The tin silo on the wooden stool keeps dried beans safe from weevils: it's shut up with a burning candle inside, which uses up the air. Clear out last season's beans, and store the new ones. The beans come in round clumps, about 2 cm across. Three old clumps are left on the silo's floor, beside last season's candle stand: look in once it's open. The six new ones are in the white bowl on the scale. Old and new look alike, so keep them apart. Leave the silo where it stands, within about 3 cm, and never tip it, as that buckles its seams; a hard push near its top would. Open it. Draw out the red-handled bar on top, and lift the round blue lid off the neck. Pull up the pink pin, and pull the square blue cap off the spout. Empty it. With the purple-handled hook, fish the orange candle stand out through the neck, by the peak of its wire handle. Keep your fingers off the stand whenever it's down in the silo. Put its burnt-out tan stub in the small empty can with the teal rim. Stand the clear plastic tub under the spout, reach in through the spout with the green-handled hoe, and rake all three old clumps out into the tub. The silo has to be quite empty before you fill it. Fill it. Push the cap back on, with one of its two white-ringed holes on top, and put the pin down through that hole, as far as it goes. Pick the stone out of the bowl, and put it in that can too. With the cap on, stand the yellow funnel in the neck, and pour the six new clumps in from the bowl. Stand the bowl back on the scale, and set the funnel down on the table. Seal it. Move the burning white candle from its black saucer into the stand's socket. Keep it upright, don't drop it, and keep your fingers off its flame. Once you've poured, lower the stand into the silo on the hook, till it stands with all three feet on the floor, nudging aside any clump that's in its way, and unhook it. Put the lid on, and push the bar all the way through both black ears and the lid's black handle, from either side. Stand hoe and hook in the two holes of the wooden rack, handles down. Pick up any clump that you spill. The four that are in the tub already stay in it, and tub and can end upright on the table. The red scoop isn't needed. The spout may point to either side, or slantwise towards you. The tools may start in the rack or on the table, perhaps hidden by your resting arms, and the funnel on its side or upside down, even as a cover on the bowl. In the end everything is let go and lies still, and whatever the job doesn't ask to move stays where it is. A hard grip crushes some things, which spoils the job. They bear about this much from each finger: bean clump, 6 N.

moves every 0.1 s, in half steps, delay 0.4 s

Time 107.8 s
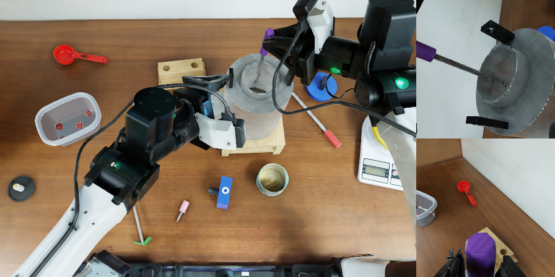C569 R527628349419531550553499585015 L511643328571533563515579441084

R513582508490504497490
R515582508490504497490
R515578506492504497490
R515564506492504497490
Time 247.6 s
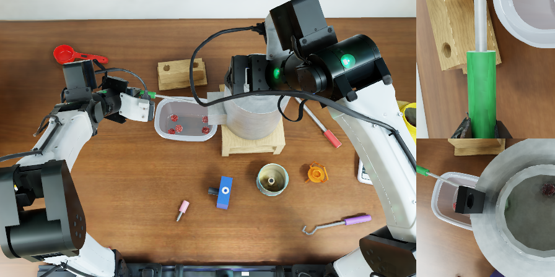C569 R521645338464585539593531519095 L455697359540570559486568428014

L491496505
L489496506
L489496508
L487494510
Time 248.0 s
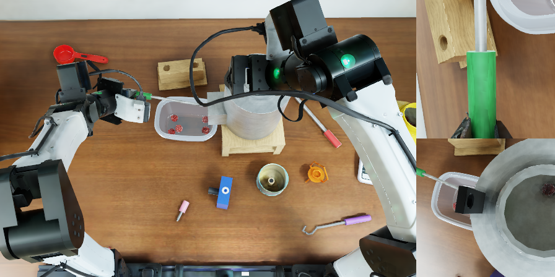C569 R521645338464585539593531519095 L452697358541570558487568428014

L487494510
L488494512
L488494514
L488494514
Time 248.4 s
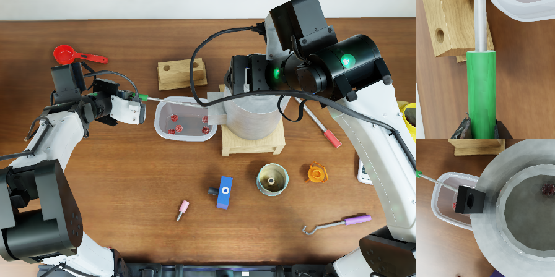C569 R521645338464585539593531519095 L450697357541571558487567427014

L488494514
L488496514501504494490
L488498516500504486490
L496498515500506486490
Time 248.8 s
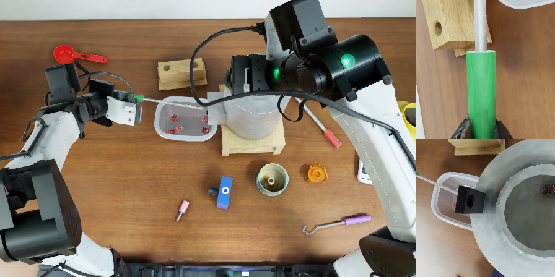C569 R521645338464585539593531519095 L447697357541571558486568428014

L506498515500508488490
L516494514501508490490
L514492516503508492490
L514494516501506492490
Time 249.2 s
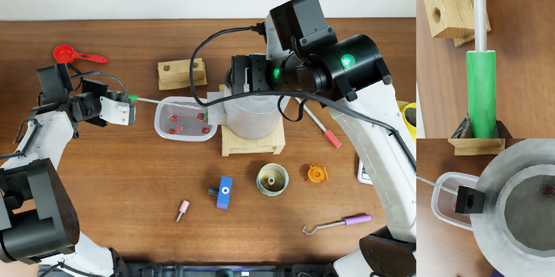C569 R521645338464585539593531519095 L443697357540571558488567427014

L514494516501506490490
L514494516503506492490
L514496514501506492490
L514496514501506492490
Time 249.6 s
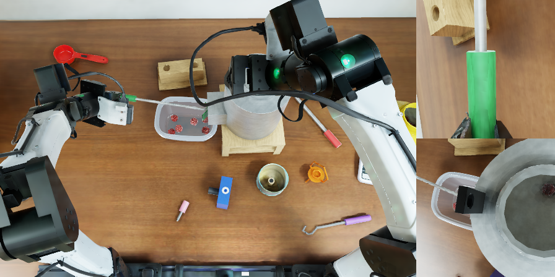C569 R521645338464585539593531519095 L443697357541570558488567427014

L514496514501506492490
L514496514501506492490
L514496514501506492490
L514496514501506492490
L514496514501506492490
L514496512501506492490
L513498506501506494490
L508498503
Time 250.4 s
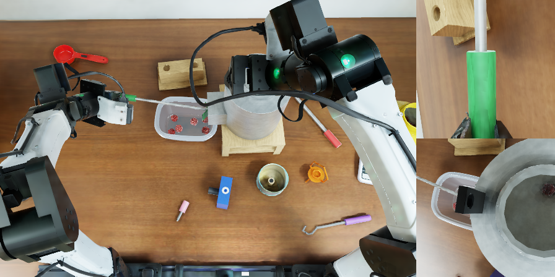C569 R521645338464585539593531519095 L443697357541570558488567427014

L506498503
L506500503
L504500501
L504500501
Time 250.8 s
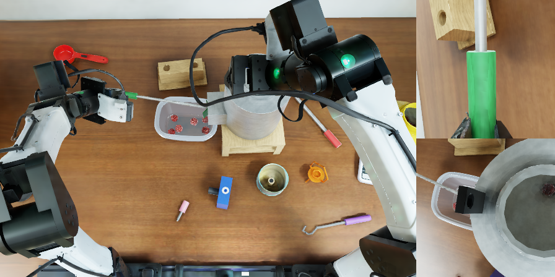C569 R521645338464585539593531519095 L444697358544569558489568428014

L504500501
L504500501
L504500501
L504500501
L508500499500500498490
L514500498
L516500496500496498490
L519500493
L524504486497494496490
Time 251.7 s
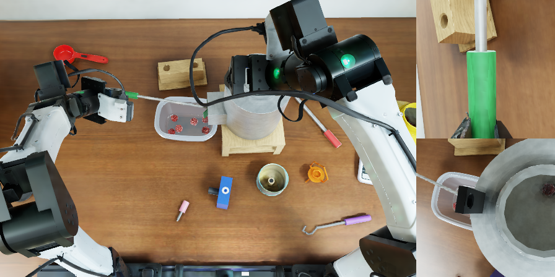C569 R521645338464585539593531519095 L444697358545568557489568428014

L524506481495492497490
L518502481496492499490
L516496484498492500490
L516492486500492500490
L518494483500492500490
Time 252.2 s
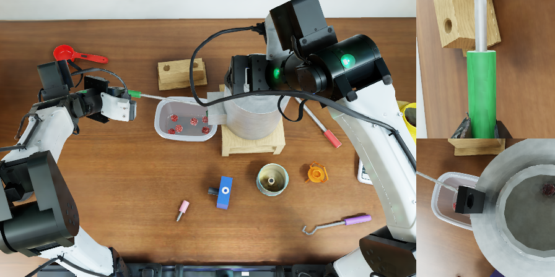C569 R521645338464585539593531519095 L447697359546568558490568428014

L520496481500490498490
L520496481500490498490
L519496479498490498490
L514494484498490500490
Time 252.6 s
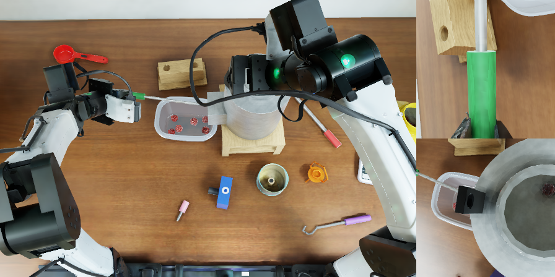C569 R521645338464585539593531519095 L449697358546567558492568427014

L512494482498490500490
L512494482500490498490
L515496480500490498490
L517498477499488496490
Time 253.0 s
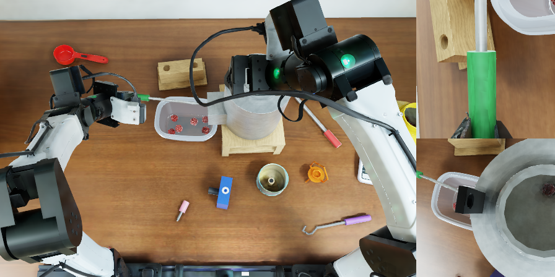C569 R521645338464585539593531519095 L452697357545567559494568427014

L517498477497488496490
L515498478497488496490
L515496478498488498490
L511496480500490498490
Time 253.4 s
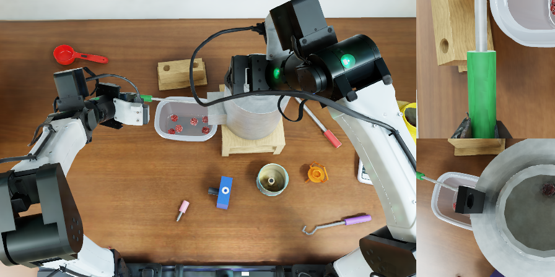C569 R521645338464585539593531519095 L454697356545566560497569427014

L509496479500488498490
L507496477500486498490
L511496474500484498490
L511494474500484498490
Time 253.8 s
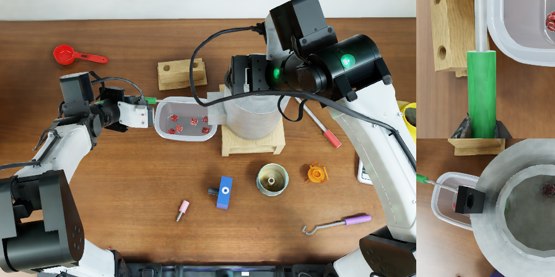C569 R521645338464585539593531519095 L457697354544566561500568427014

L511496474498484498490
L509496475500484498490
L507496477500484498490
L507498475500484498490
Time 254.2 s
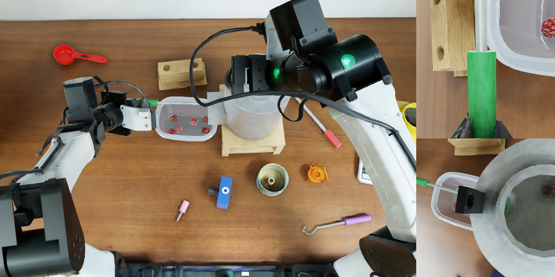C569 R521645338464585539593531519095 L458697351542565563504568427014

L507498475500482498490
L506498473500482498490
L504498473500482498490
L503498475500482500490
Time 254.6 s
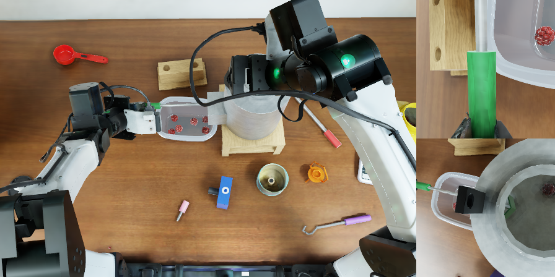C569 R521645338464585539593531519095 L459697349539565565508568427014

L503496475500482500490
L503498475500480500490
L499498480502482500490
L501498482502482498490
